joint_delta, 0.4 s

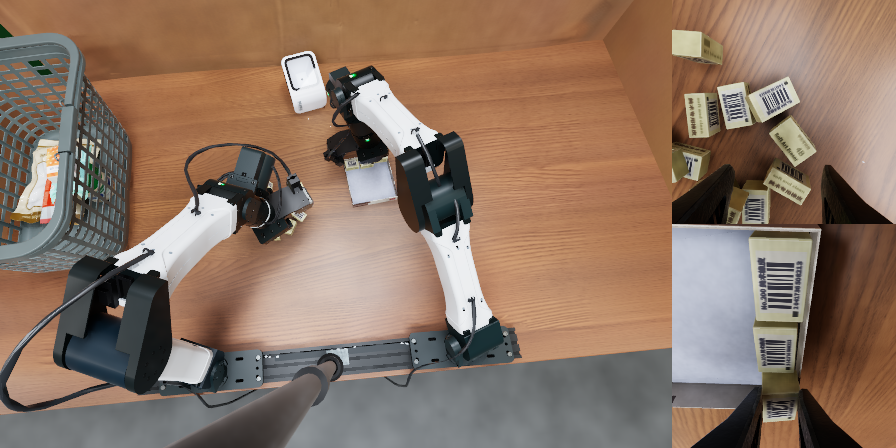R joints 21 143 122 -77 15 -74, 445 -134 38, 2 -28 -96, 100 10 -1, 19. L joints -22 95 54 -35 9 41, 296 97 62, 18 -25 -95, -90 -43 -5, 48. Camera 20 -10 824, 32 -2 -95, -9 -100 -1

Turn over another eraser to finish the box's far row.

R498501502498498498513 L500500500500500500499
